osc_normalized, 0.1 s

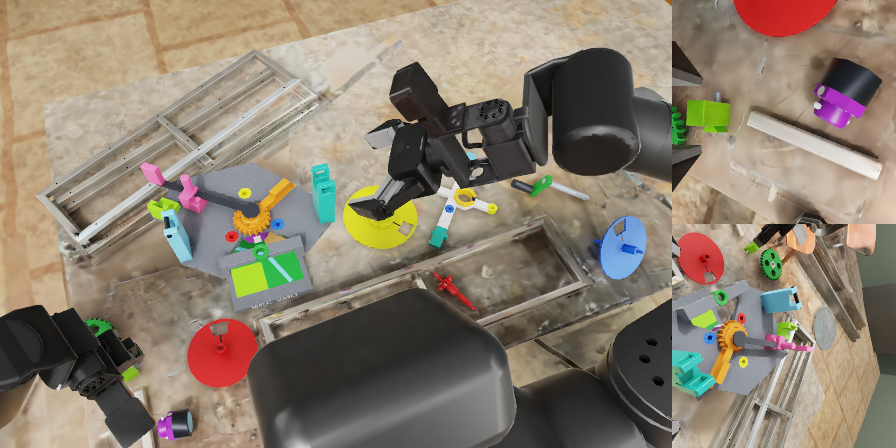R 387 -123 327, 45 69 -57, 84 -55 0, 106. L 331 295 81, 20 7 -98, -35 94 0, 46. Camera 12 44 877, 48 -18 -86, -35 -94 0

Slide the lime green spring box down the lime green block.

[0.000, 0.000, 0.000, 0.000, 0.000, 0.000, -1.00, 0.012, 0.008, 0.006, -0.015, 0.052, -0.004, 0.14]
